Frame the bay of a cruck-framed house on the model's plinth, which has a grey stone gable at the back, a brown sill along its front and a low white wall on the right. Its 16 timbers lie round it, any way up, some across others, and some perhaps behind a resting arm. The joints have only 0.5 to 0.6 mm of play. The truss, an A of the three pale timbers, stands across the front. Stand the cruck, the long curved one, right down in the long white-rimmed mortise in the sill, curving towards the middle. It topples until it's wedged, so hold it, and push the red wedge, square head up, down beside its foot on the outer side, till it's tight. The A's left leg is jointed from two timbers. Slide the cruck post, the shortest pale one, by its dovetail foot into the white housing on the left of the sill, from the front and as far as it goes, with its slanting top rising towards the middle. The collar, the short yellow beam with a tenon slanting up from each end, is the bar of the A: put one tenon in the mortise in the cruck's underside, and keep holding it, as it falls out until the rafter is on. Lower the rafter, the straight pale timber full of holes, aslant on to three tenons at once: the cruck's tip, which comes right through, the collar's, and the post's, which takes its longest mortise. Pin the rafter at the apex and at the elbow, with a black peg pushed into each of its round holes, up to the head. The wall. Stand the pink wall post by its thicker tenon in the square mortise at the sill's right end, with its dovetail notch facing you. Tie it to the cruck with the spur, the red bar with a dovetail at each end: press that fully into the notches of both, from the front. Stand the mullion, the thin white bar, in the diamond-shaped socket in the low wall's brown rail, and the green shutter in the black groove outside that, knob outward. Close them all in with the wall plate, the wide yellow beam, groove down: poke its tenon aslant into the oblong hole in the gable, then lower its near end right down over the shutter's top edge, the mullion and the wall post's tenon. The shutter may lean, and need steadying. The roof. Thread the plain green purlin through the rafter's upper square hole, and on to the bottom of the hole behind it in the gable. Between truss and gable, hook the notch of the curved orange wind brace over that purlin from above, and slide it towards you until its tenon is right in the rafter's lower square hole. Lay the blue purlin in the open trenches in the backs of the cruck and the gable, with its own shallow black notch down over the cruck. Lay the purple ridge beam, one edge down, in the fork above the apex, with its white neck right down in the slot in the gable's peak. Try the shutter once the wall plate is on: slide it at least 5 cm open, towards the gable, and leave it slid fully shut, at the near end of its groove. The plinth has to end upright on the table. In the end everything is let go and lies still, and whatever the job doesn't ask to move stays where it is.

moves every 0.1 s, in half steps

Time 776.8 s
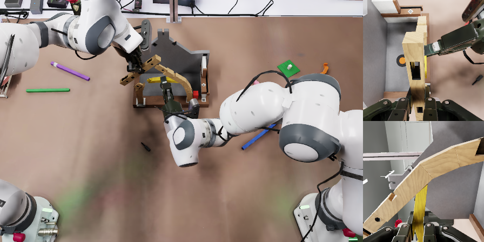C564 R482736416473498596501600502016e572644328 L463723417527596501501501400019e381620323

L495496492
L495496492
L495498492
L494500491
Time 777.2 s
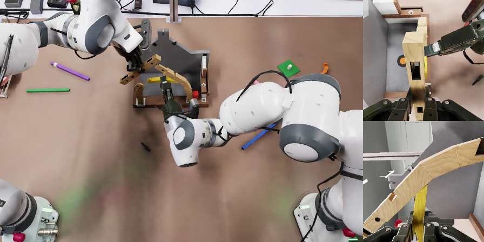C564 R482736416473498596501600502016e572644328 L463722417527596501501501400019e381620322

L495502490
L495504492
L497502493
hold
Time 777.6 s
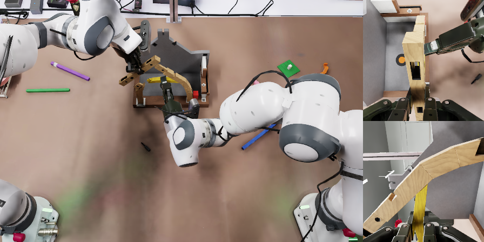C564 R482736416473498596501600502016e572644328 L462722415527596501501501400019e381620322

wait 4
L502504501
L504506500
L506510499499498502490
L508512498
L507512500
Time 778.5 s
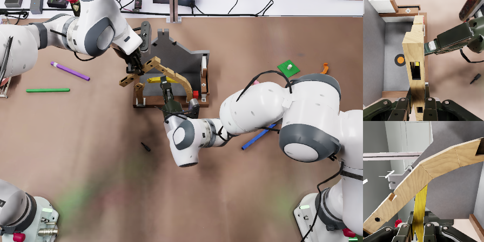C564 R482736416473498596501600502016e572644328 L463723415526596500500500400019e381620322

L506510501
L507508504
L506508506
L506506506
L506506506
L506506506
L506506506
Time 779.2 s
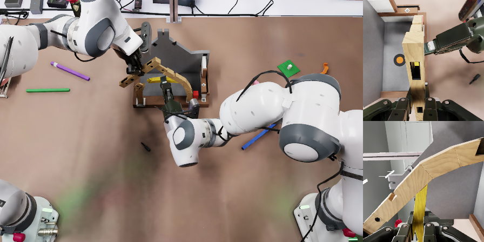C564 R482736416473498596501600502016e572644328 L463723414526596500501500400019e381620322

L506506506
L505506508
L504506509
L503504511
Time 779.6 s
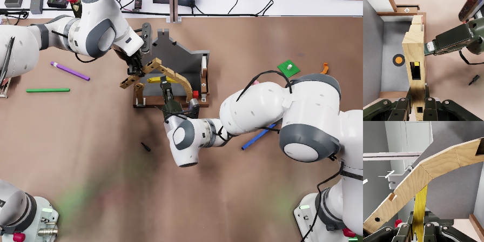C564 R482736416473498596501600502016e572644328 L463724414526596500502499400019e381620322

L501500510
L502498508
L500496507
L499498506
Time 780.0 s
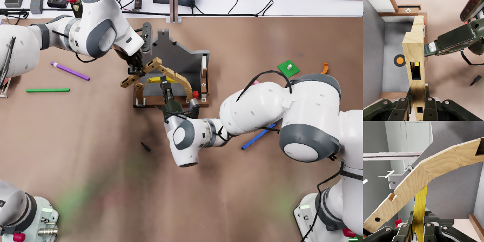C564 R482736416473498596501600502016e572644328 L464724415526596501502500400019e381620322

L500498504
hold
hold
hold
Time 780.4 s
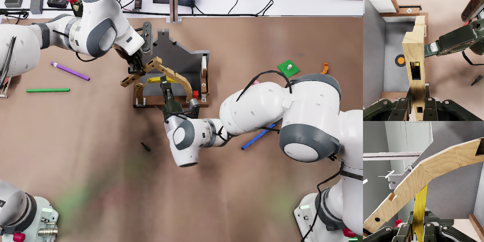C564 R482736416473498596501600502016e572644328 L464724415526597501501501400019e381620323

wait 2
L498502499
L501504498
L503506499
L506506499
L507508500
L511508502
